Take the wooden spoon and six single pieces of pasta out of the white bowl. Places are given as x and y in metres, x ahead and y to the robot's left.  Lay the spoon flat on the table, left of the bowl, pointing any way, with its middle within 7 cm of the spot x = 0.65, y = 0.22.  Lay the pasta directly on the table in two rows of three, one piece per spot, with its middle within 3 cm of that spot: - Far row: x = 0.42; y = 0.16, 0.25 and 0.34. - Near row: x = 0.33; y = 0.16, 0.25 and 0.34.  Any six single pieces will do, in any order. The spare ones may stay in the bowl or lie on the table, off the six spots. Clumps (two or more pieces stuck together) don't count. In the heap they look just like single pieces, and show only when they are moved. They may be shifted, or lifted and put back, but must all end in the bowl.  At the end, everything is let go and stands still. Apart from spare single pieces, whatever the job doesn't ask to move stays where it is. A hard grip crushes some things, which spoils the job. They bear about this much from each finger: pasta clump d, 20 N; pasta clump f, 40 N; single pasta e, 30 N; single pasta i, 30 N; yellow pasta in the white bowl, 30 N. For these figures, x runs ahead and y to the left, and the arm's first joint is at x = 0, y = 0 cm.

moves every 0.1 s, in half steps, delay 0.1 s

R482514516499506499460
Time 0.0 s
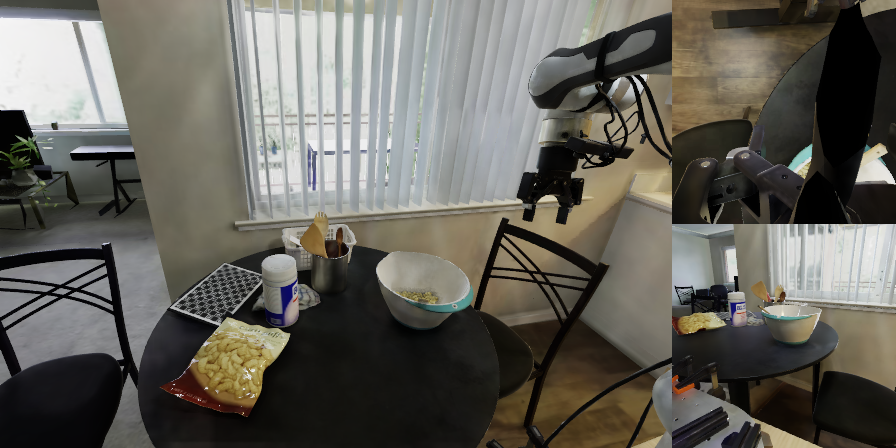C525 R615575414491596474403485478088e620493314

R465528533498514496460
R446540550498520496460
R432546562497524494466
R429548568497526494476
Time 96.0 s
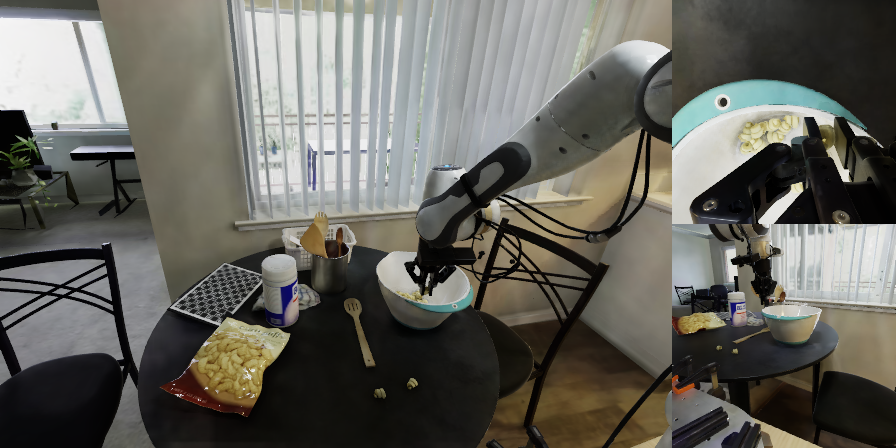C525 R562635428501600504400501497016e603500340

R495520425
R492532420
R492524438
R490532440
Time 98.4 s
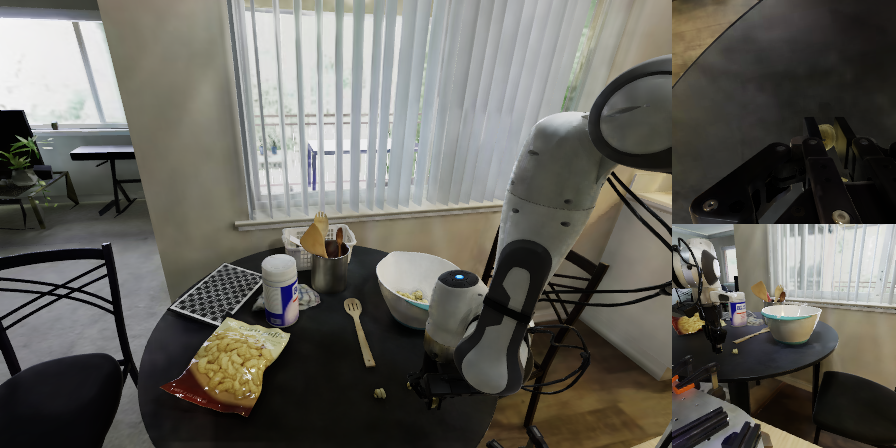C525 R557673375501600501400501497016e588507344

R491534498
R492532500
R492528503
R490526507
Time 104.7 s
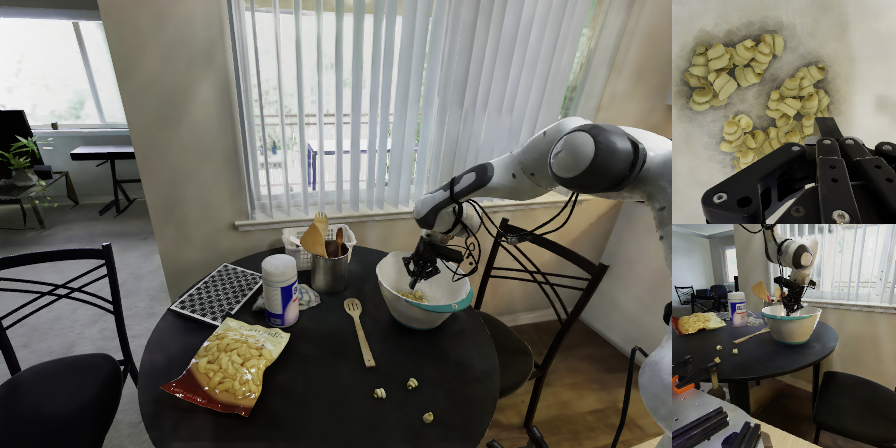C525 R562657468472596492404472501000e611531377

R496518510503494500500
R496514510
R496514510
R496514507
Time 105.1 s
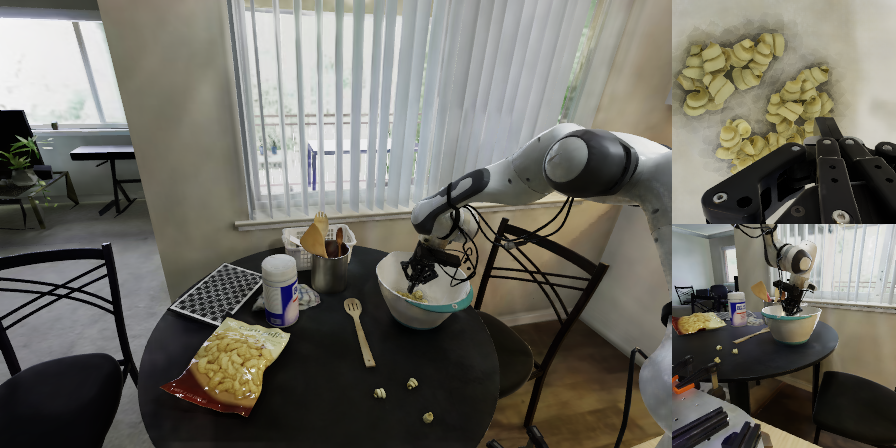C525 R561660468472596492404472500000e610532378

R496514507
R498510509
R500504508
R500498508
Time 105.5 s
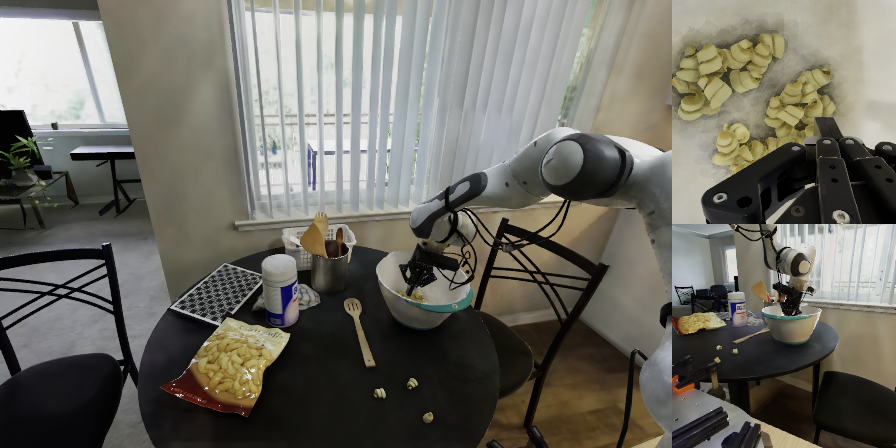C525 R560662468472596492404472500000e610534379

R502496510
R502494510
R502494507
R502496507
R502496507
R502496507
R502496507
R502496507
R502496507
R502496504
hold
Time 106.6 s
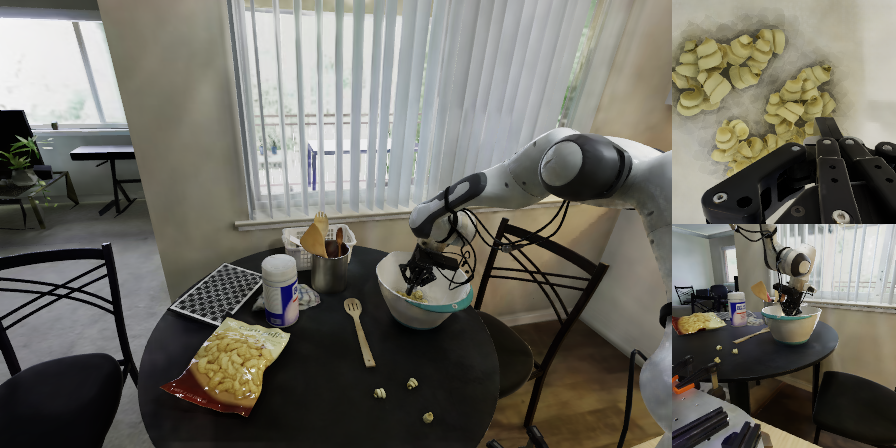C525 R560662469472596492404472499000e610534379

hold
hold
hold
R496518499
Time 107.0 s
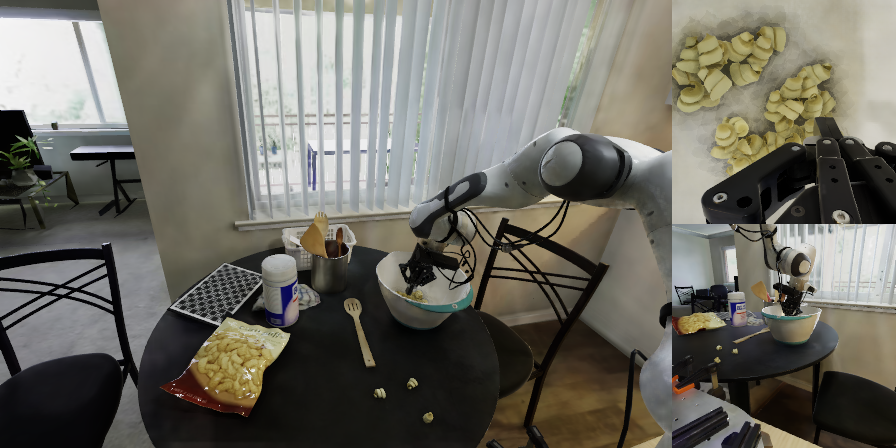C525 R560662469472596492404472498000e610534380

R489538498
R486552498
R483558498
R483552501
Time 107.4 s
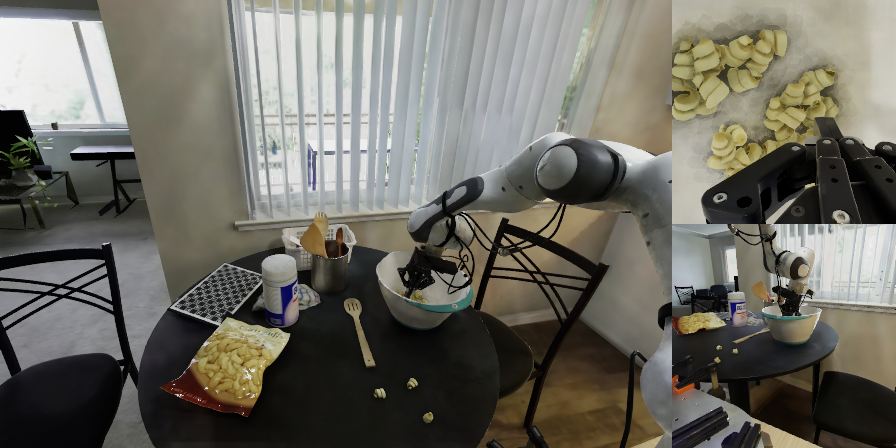C525 R558669467472596492404472498000e609538381

R486544503
R487536505
R490534505
R493522505
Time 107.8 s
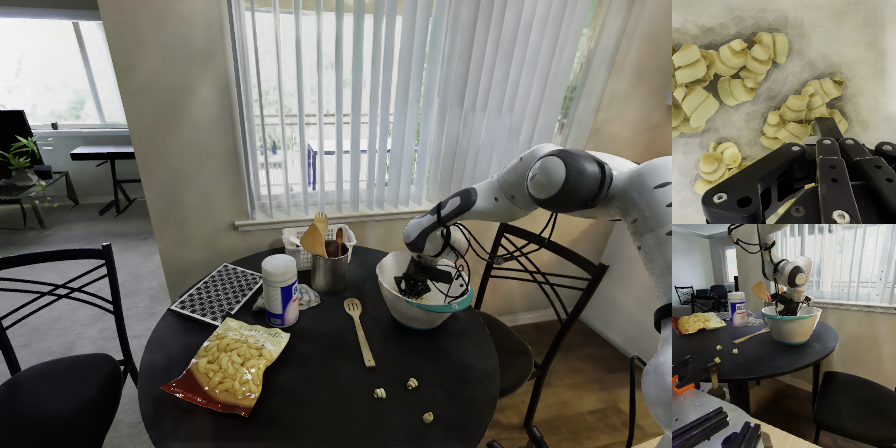C525 R557674467472596492404472497000e608541383

R496514504
R497504506
R499504504
R507504504
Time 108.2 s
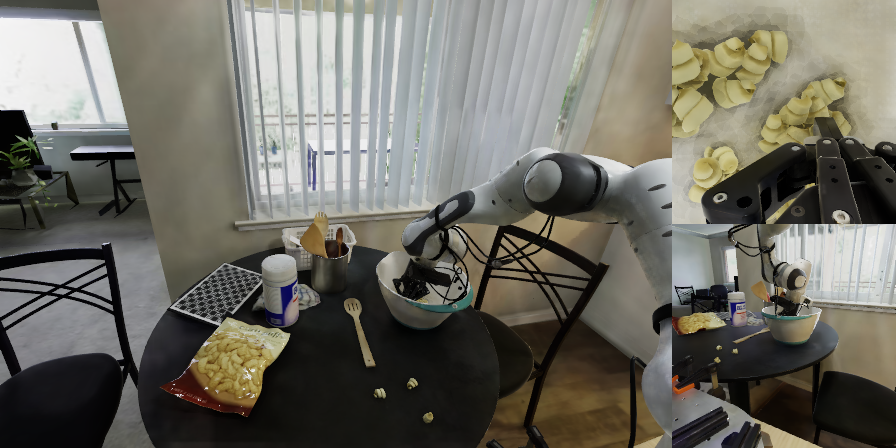C525 R556675467472596492404472497000e607542383

R516504504500502497500
R524506503498502496500
R530506503497500494500
R533504500495500493500
R534504496493500493500
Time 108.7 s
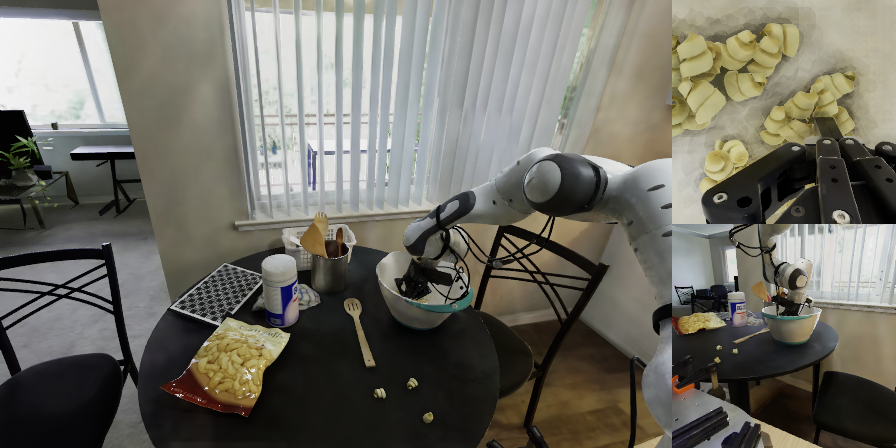C525 R559675469474596493404474497000e607542383

R536504493491500492500
R535504491491500492500
R529496492491500495500
R522486491493502496500
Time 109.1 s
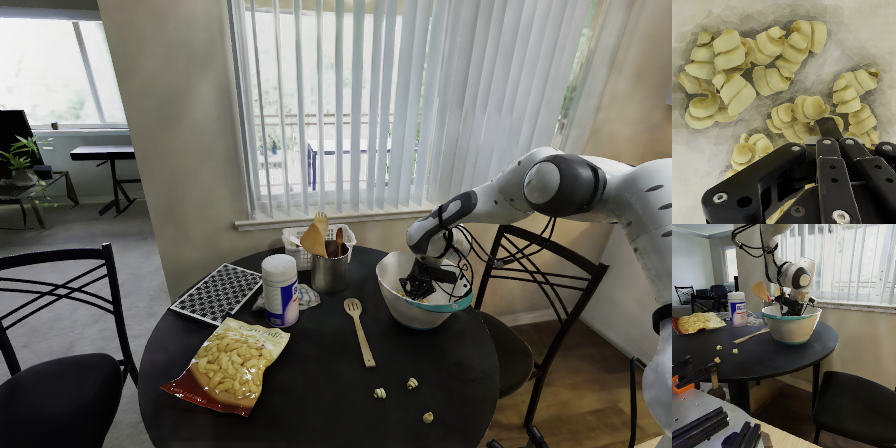C525 R564675469477597491403477497000e608542383

R517472491493502496500
R515458489494502497500
R514436491494502497500
R512418490
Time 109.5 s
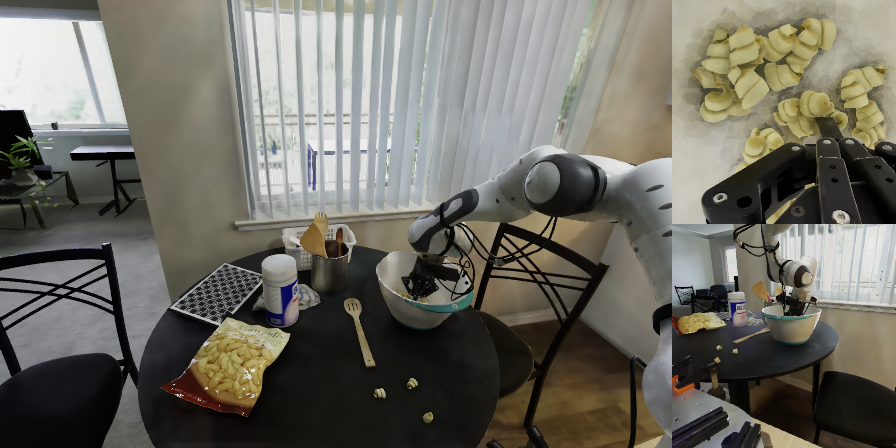C525 R565673470478597490403478497000e608541382

R501398493501502487500
R491384495506504479500
R479376494510504471500
R468372490511506467500
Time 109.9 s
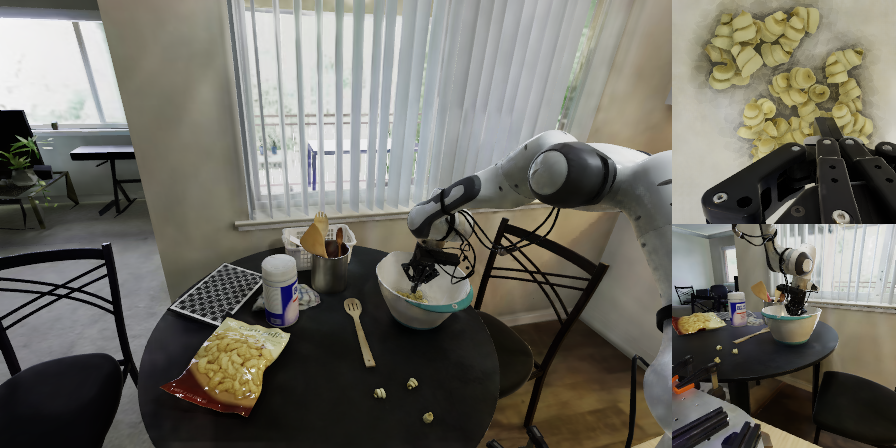C525 R564659474485599495401485495000e605534379

R474388484510506471500
R485406484507506474500
R502442480502508483500
R513470480498508490500
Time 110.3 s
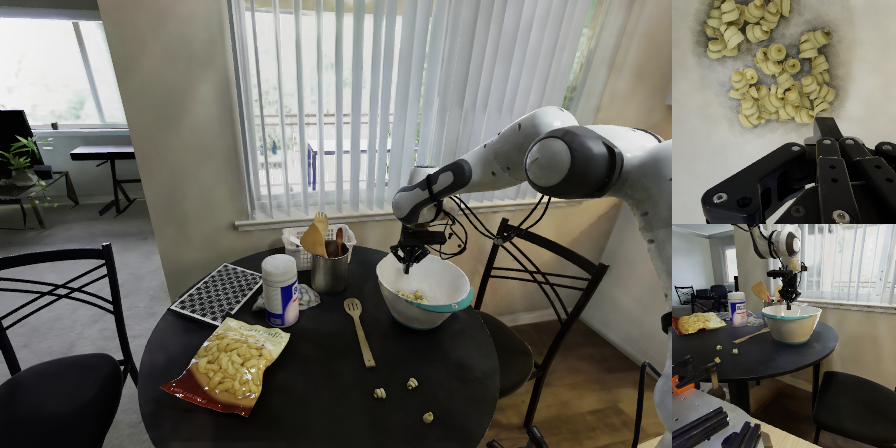C525 R557643475498600502400498494000e598528373

R519490479497508494500
R520498481496506496500
R516498479497506497500
R512498478497506497500
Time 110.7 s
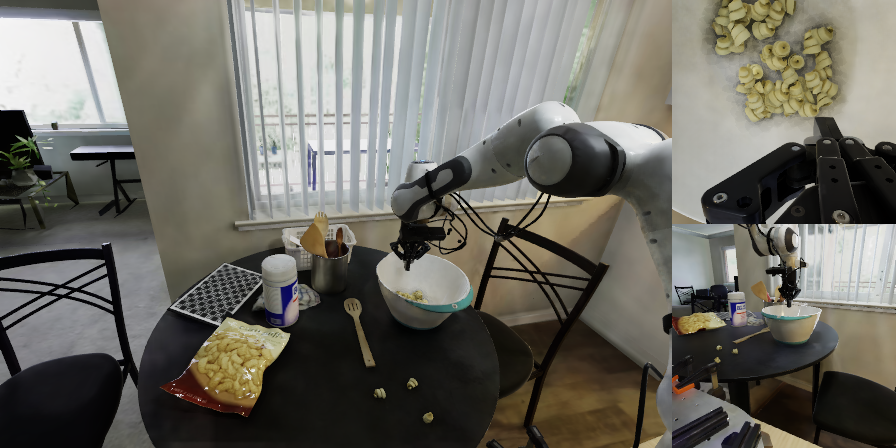C525 R559642475499600502400499494000e598527372

R510498477496506499500
R508496477496506499500
R509496478496506499500
R509496478496506499500
R509496478496506499500
R509496478496506499500
R509496478496506499500
R508496480496504499500
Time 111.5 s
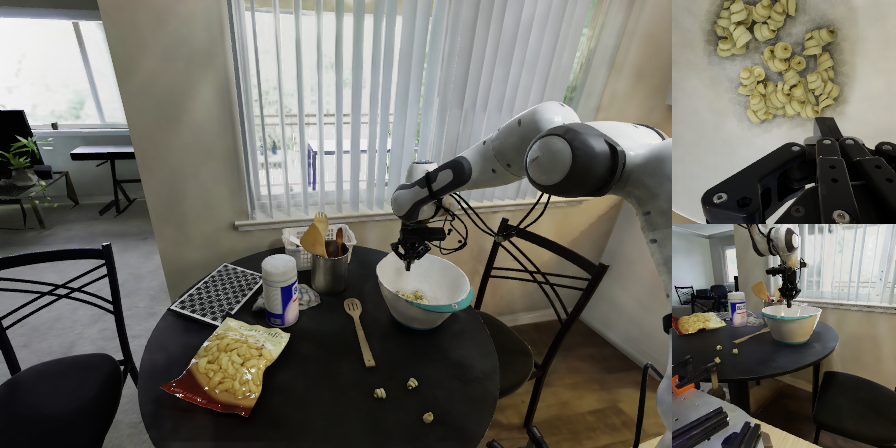C525 R559643475499600501400500496000e598526372

R506494484
R504492490
R504494493
R503496494
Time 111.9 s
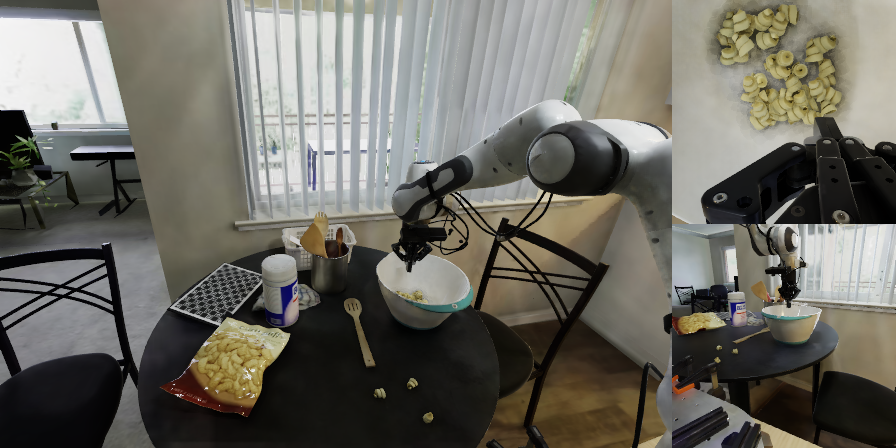C525 R560642473500600500400500496000e598526371

R503498494
R503498494
R501496496
R501496496
R501496496
R501496496
R501496496
R501496496
R501498496
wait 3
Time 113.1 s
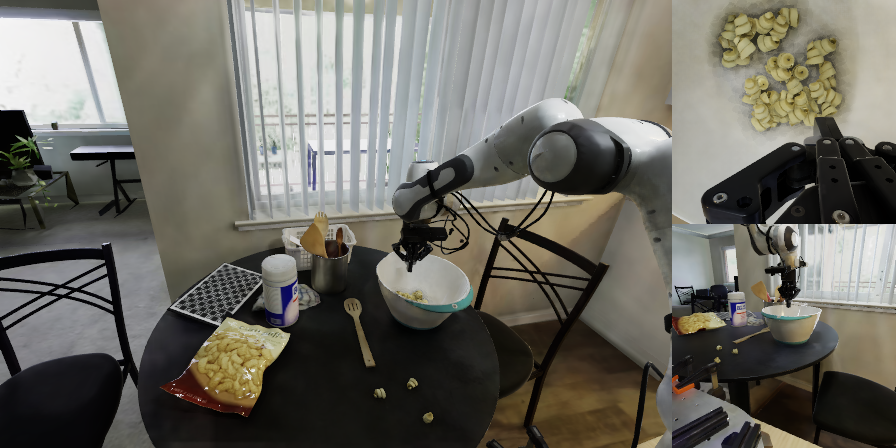C525 R560642472500600500400500497000e598525371

hold
hold
R503502497496514504526
R505506494490528507526
R505508491486538512523
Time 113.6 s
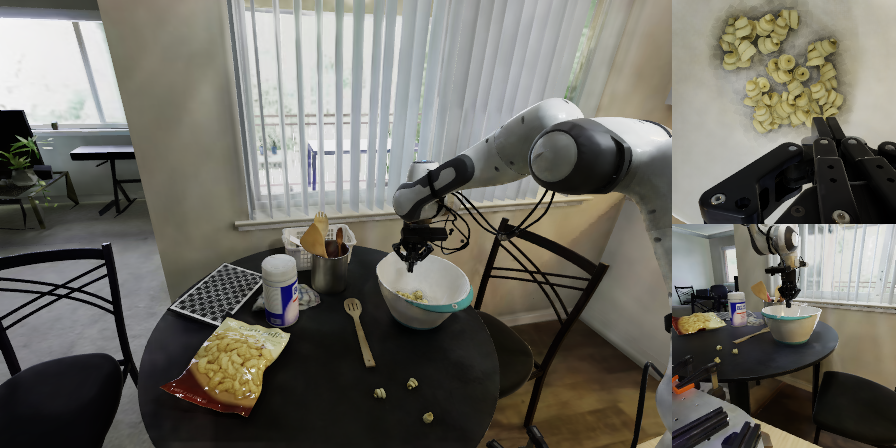C525 R561642472500600499400500502013e599525371

R502510491484544515514
R498512493482546516500
R496512496482548516500
R493514499482548516500
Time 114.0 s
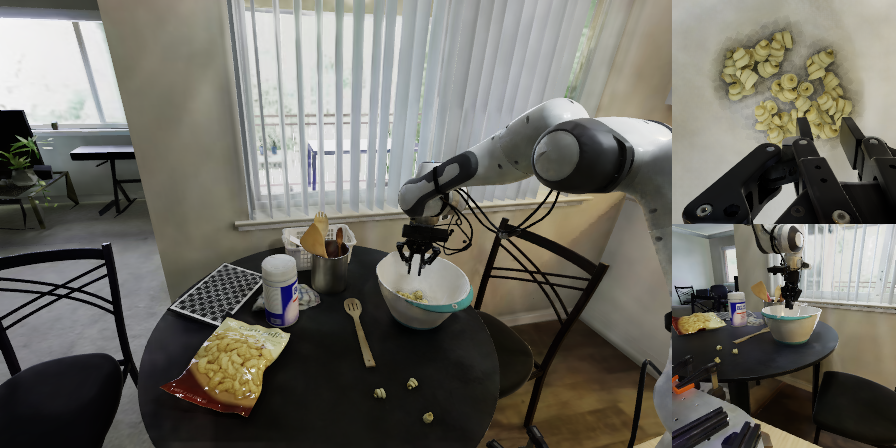C525 R564643469493599491403496525027e601525372

R490516502484548518500
R489520506484548518500
R489522506484548518500
R489524506482546516500
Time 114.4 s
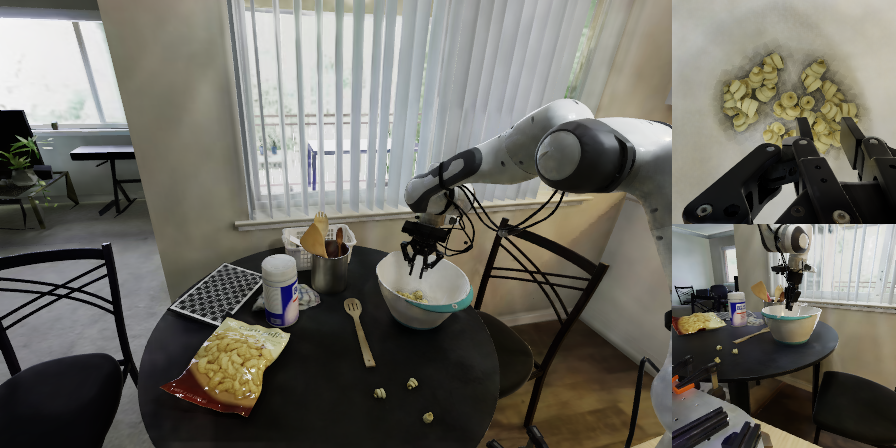C525 R564644467484598486413492548027e603526373

R489522506482546516500
R488522508482548516500
R488522508484548518500
R488522508484548518500
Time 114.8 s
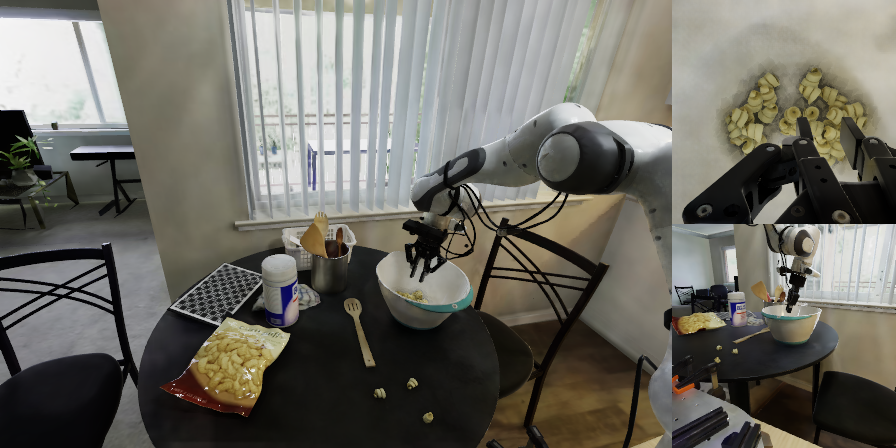C525 R565647466473595483429492570027e605527374

R487522505484548518500
R489534500488534513500
R488546495493520510500
R481560494496512507500
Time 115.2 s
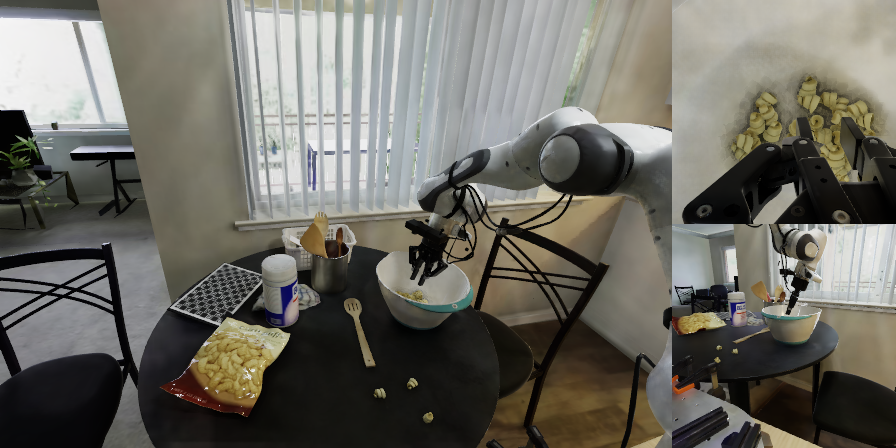C525 R565649464466592481440495580027e606528375

R474566498500508506500
R475564504503506506500
R476558508504506504500
R482542511504506504500
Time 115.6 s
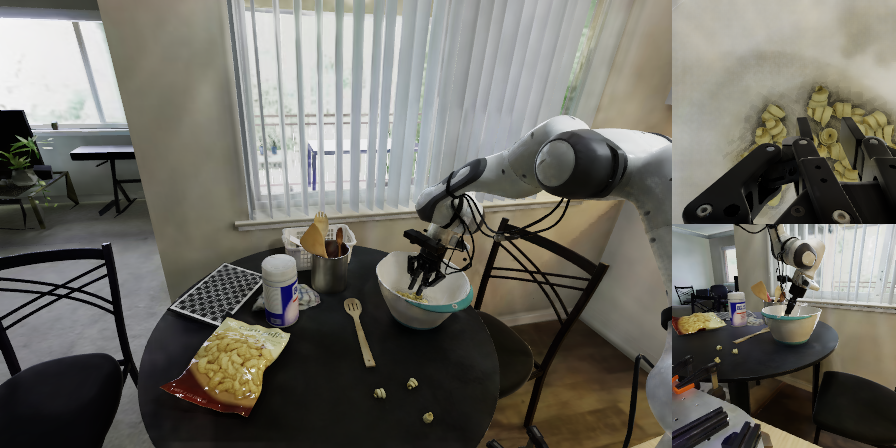C525 R562658461465592480441496581027e606531377

R482536513504504504500
R484532515504504504500
R484532515506504503500
R482532516506504503500
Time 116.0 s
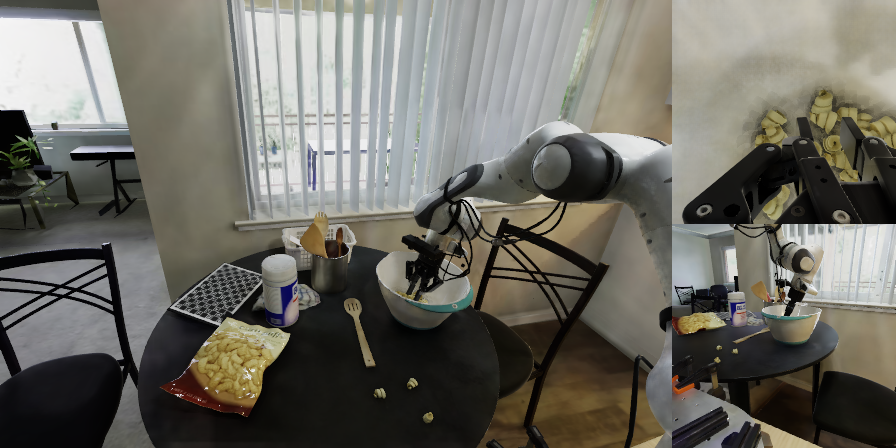C525 R562660461465592480442496581027e605532378

R481534515506504503500
R482534513504504504500
R484532515504504504500
R486526515504502504500
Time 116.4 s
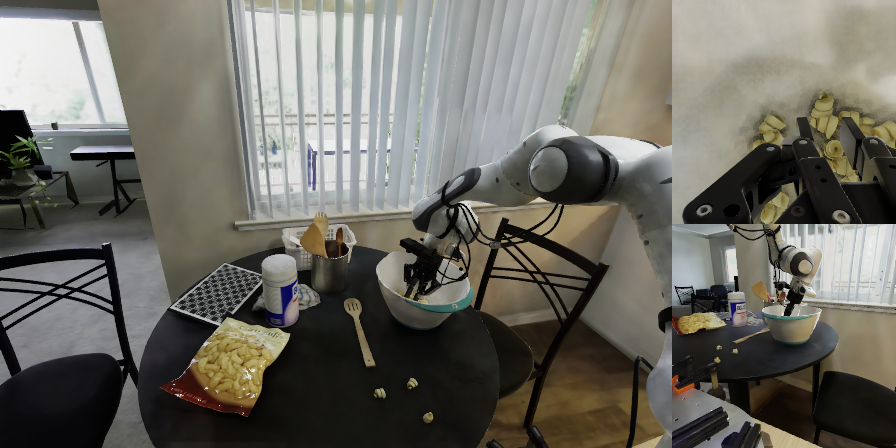C525 R560663460465591480442496581027e605533378

R489520517506502503500
R488516519506502503500
R490516520506502503500
R491516519506502503500
R491516519506502503500
R491516519506502503500
R491516519506502503500
R491516519506502503500
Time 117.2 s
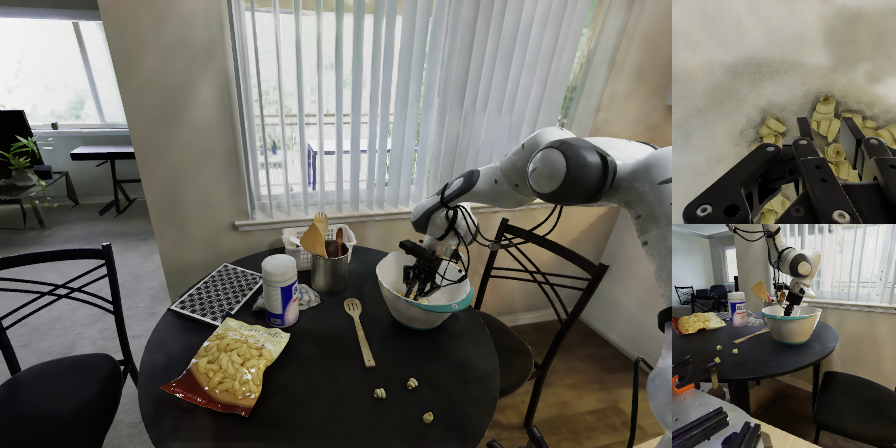C525 R560664460465592481442495582027e605534378

R494514516
R496510513
R500506511
R500502511
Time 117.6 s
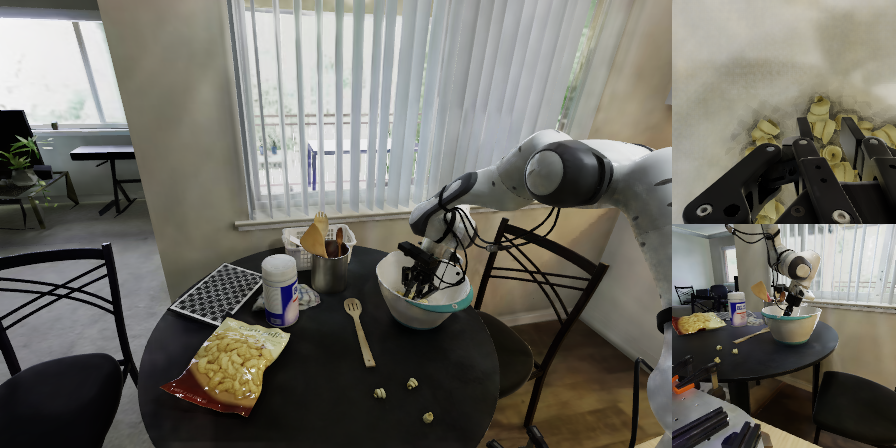C525 R559665461464592482443494582027e604535379

R500500511
R500500508
R500500506
hold
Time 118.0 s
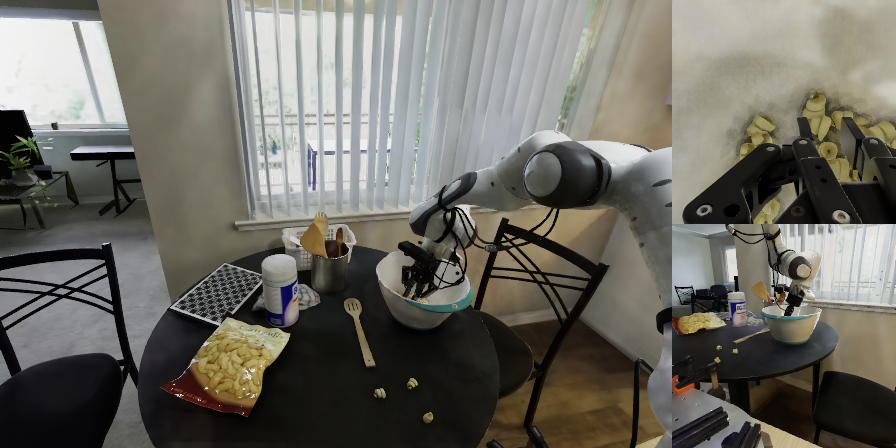C525 R559665463464592483443493582027e604535379

hold
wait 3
R490512493
R480524490
R474534487
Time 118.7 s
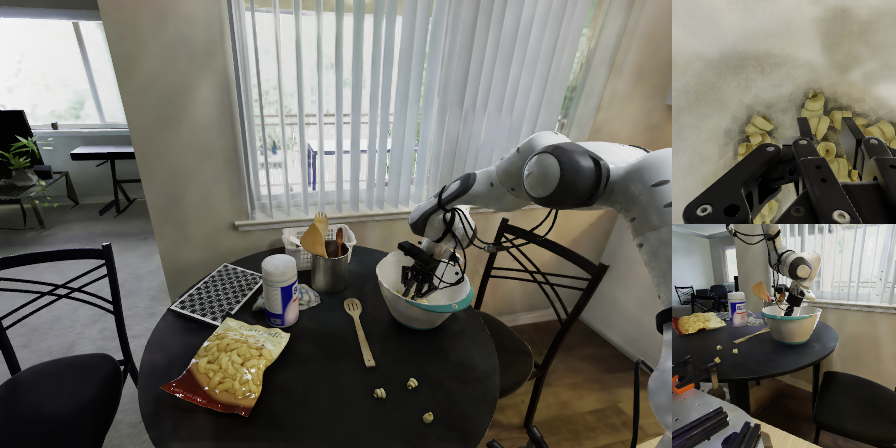C525 R558666462464592482443493582027e603536379

R474538490
R479538494
R483538498
R484536499
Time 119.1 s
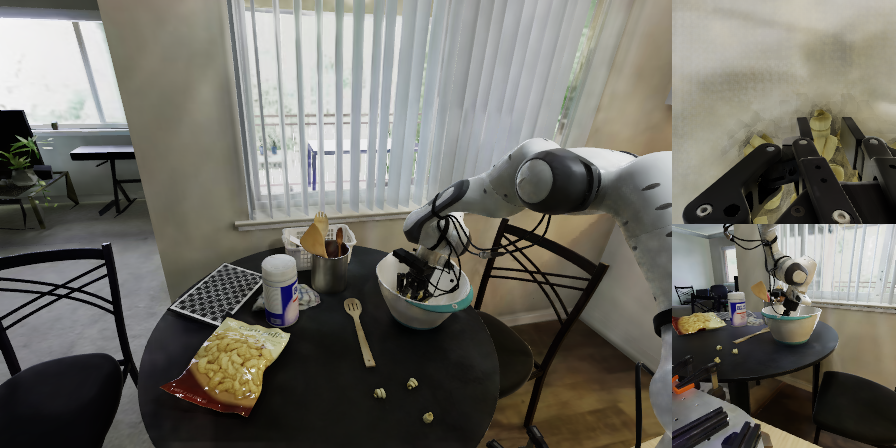C525 R555672460464592482442494581027e601539380

R486532501
R487524502
R492514503
R493506505
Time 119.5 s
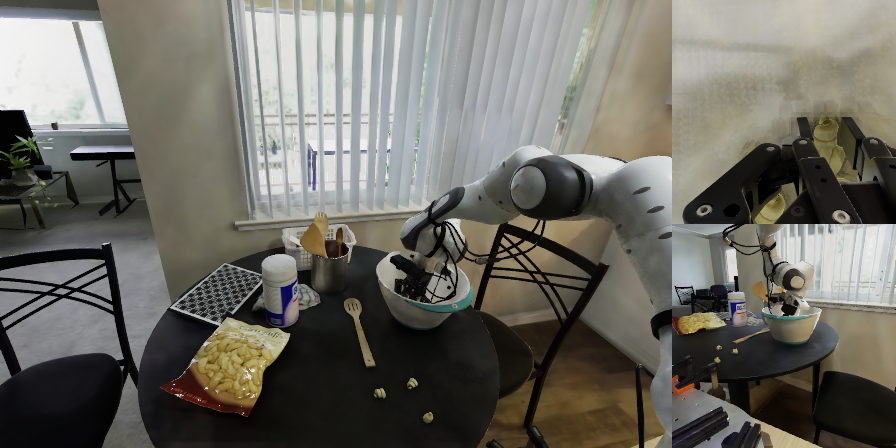C525 R553676459464592481442494581027e600541381

R495500506
R496498504
R499504504
R500510503
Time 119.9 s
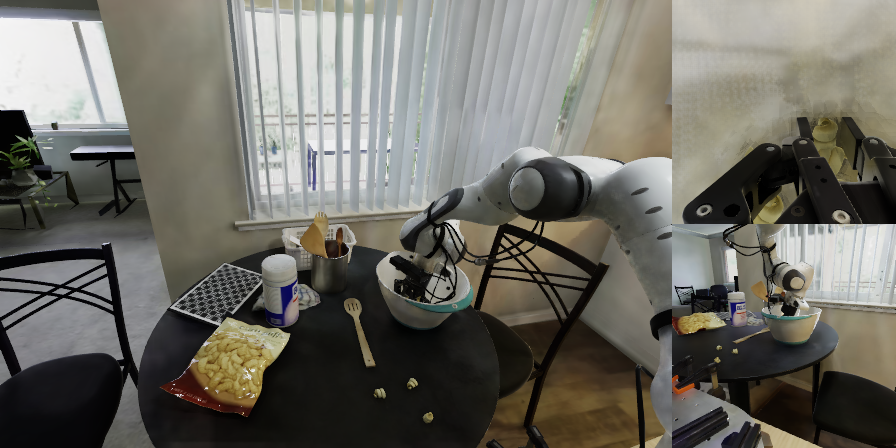C525 R553677459464592482442494581027e600542382

R503514506
R505516507
R507516507
R510516509
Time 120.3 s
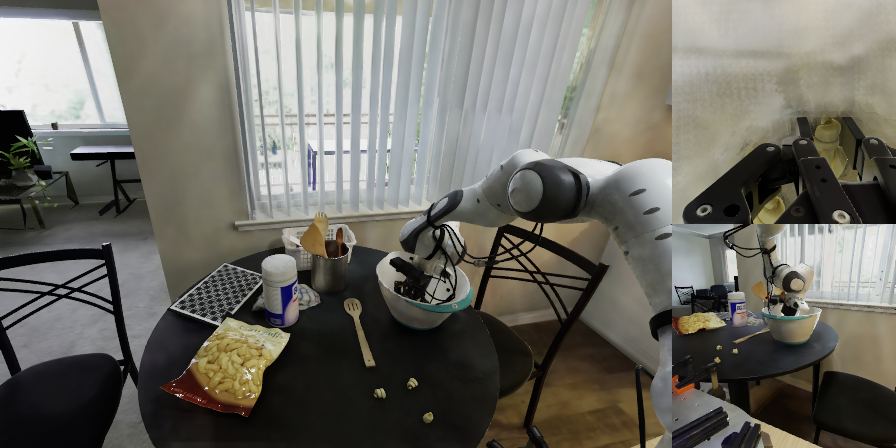C525 R554679459465592482442494581027e600543382

R509510508
R506506508
R502502507
R502502504
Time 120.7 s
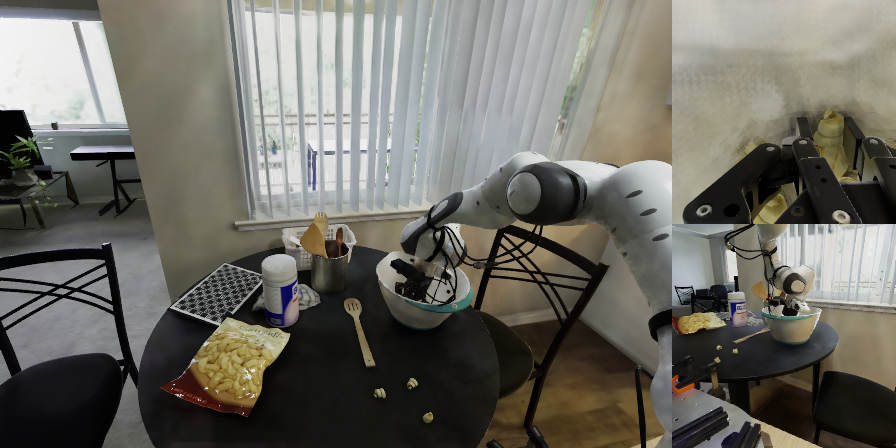C525 R555680460465592482442494581027e600544383

R502502504
R502502504
R502502504
R502502504
R502502504
R502502504
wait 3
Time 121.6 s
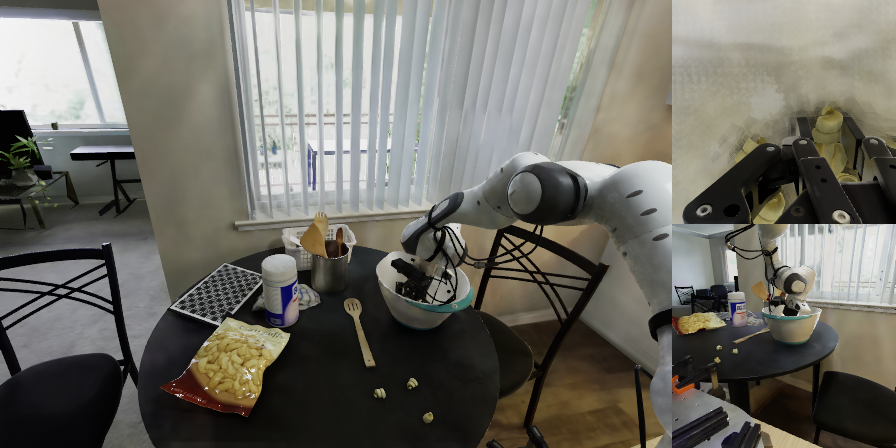C525 R555680461464592482443493582027e601544383

hold
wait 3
R498500496
R498498496
R498498496500500500476
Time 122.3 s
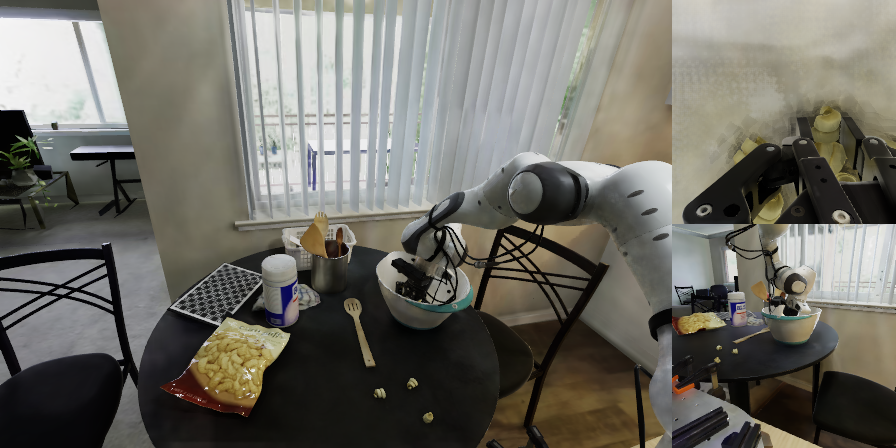C525 R555680461463591483443493582027e601544383

R498500496500500500476
R500500494499500499479
R500500494499500499486
R500500494499500499486
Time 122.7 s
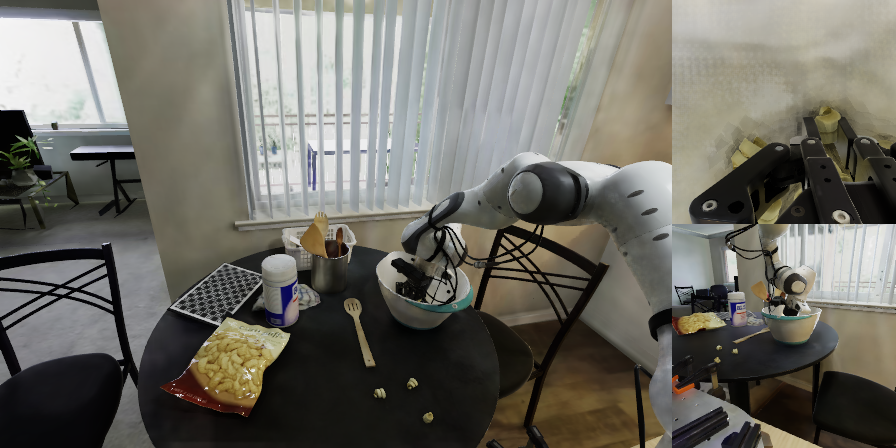C525 R555680461463592483443492582018e601544383

R500500494499500499486
R508480494
R517460496
R527440497499498499490
R534420499500496497490
R539408495504482493490
R542404490508468488490
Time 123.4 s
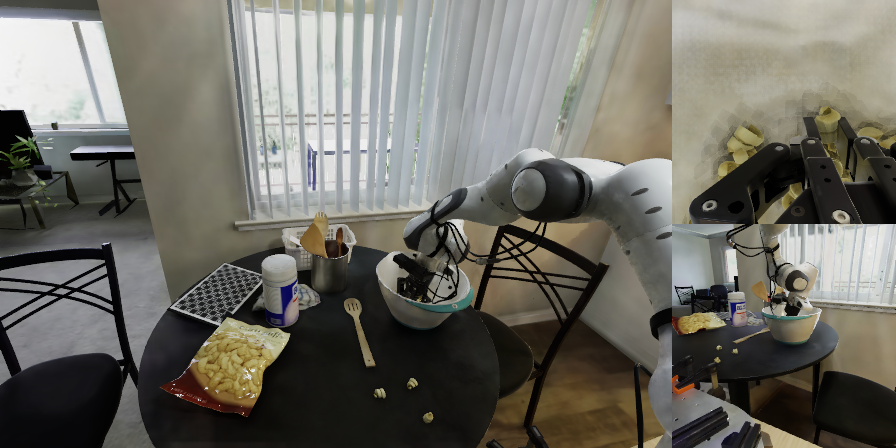C525 R557673465464592486440489579018e602540381

R542402484512458484490
R539404481513454482490
R533404479512454481490
R527404479512456481490
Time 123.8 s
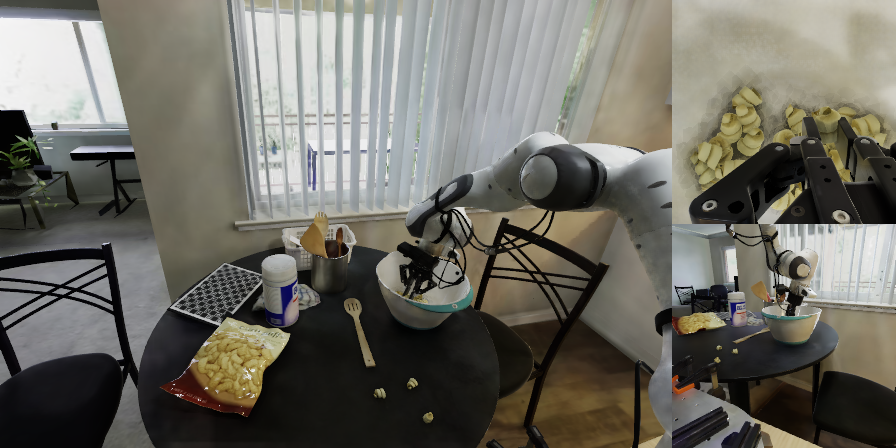C525 R560661467473595488424486564018e602534378

R520410478513456480490
R517414478513456480490
R513418477515454478490
R510418477515454478490
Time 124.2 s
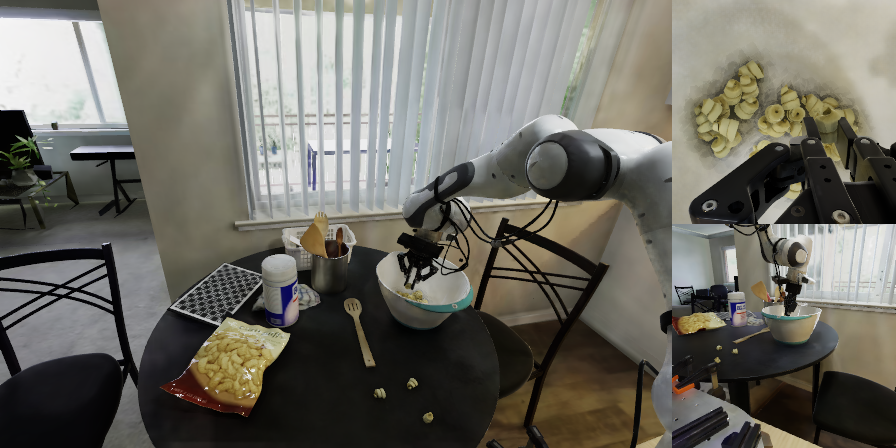C525 R560652468481598492412487546018e601528374

R509416478516454479490
R508414480516454479490
R508412483518454481490
R506412484519454479490
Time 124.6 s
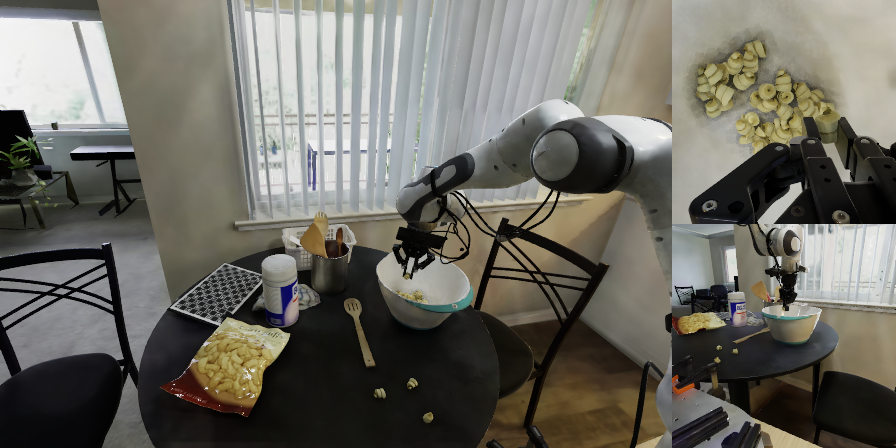C525 R557643469490600498403491523018e598523369

R505414486519456479490
R504416487518458481490
R511438485514472485490
R518458484507484490490
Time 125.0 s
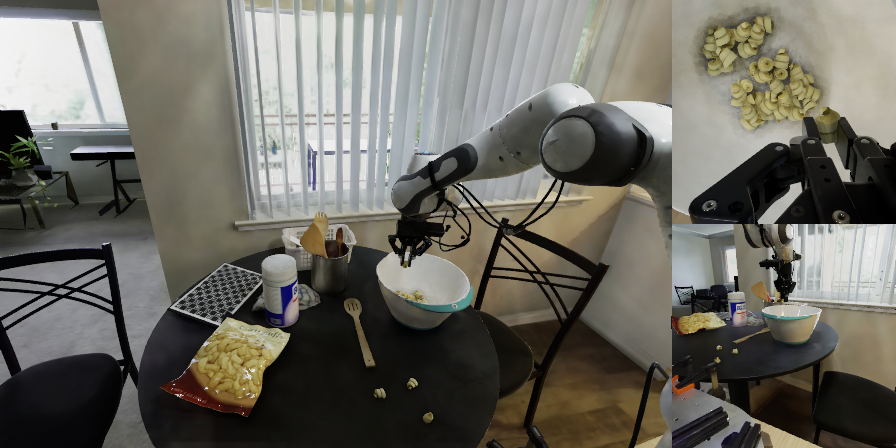C525 R554632470497600506400497501018e597519365

R523476483504492493490
R525484485503496494490
R522484485503498494490
R521482486503498494490
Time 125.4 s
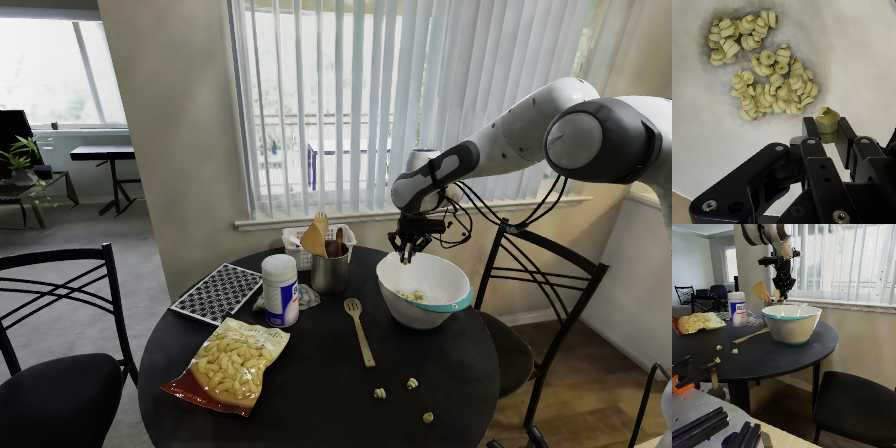C525 R555632469497600507400497499018e597517364

R519480485503498494490
R518480487503500494490
R519480485
R519480485
R519480485
R519480485
R518480487
R515480487
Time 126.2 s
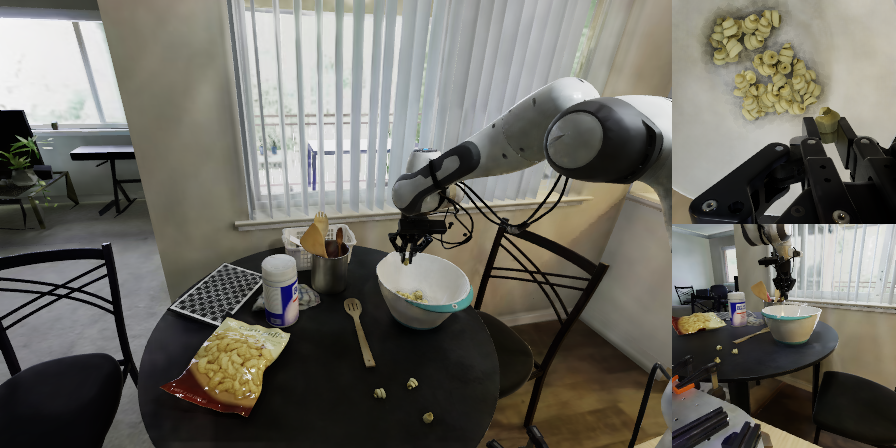C525 R556631469499600507400499499018e597517363

R509486490
R507492490
R507496493
R505496494
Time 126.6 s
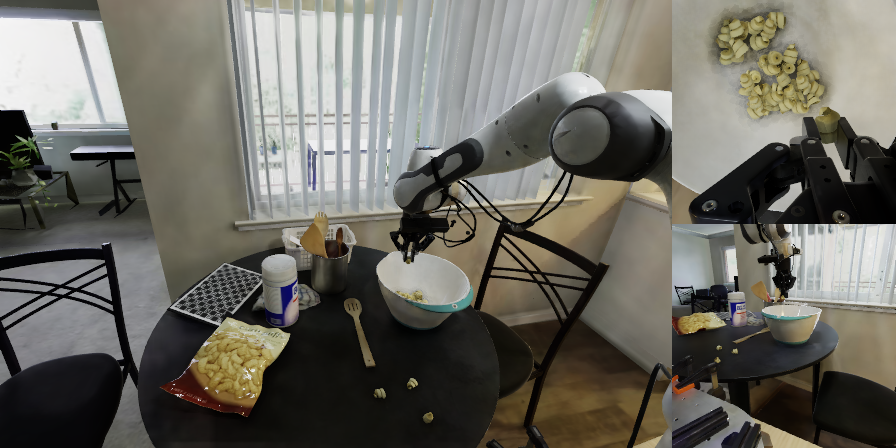C525 R557630468499600508400499498018e598516362

R504496496
R503496497
R503496497
R503496497
R503496497
R504496498
R503496497
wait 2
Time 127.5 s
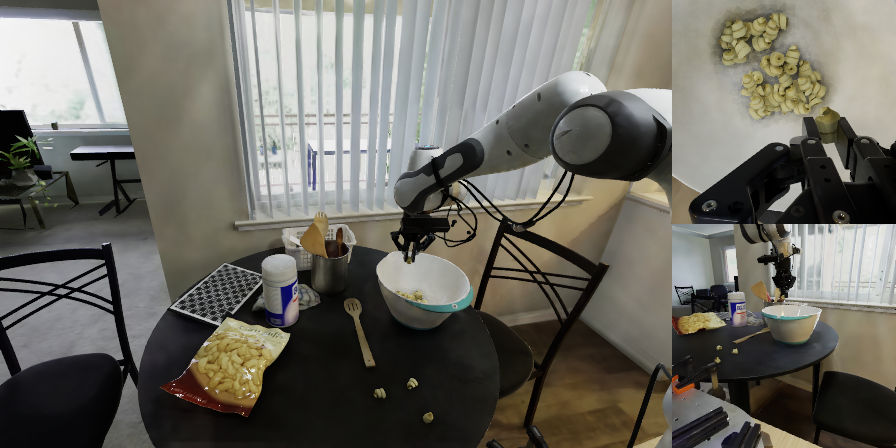C525 R557630468500600508400500498018e598515361

hold
hold
hold
hold
hold
